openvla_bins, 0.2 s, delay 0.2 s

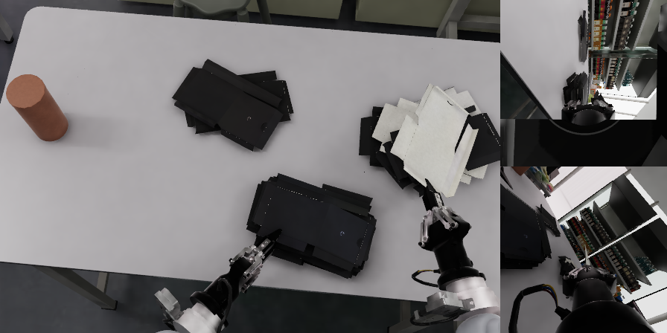R 315 29 1049, -14 -86 49, 48 -49 -72, 1. L 48 129 1070, 66 -61 44, 6 -54 -84, 29. Camera 1117, 0 -36 -93

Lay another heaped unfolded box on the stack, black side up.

126 129 122 128 112 137 0 114 133 125 128 128 128 89
